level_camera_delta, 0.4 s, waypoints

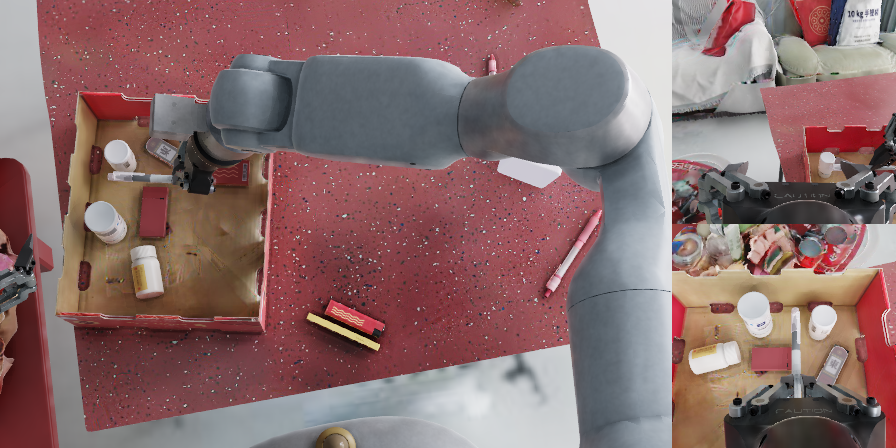R -206 1198 362, -42 91 2, 3 0 100, 9. L -385 1038 251, 5 56 82, 100 0 -6, 101. Camera 1279, 0 97 24, 100 0 0

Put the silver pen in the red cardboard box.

R494550502500501499491
